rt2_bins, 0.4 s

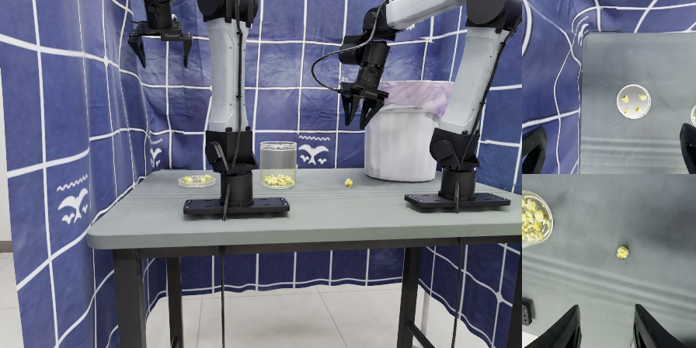R 210 -83 169, 4 24 -97, 15 -96 -23, 41. L 274 394 315, 48 -1 -88, 1 -100 2, 98. Camera -663 261 204, 98 -11 -19, -12 -99 1

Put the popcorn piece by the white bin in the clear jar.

0 130 133 92 110 135 126 152 128 128 128 128 128 128 0
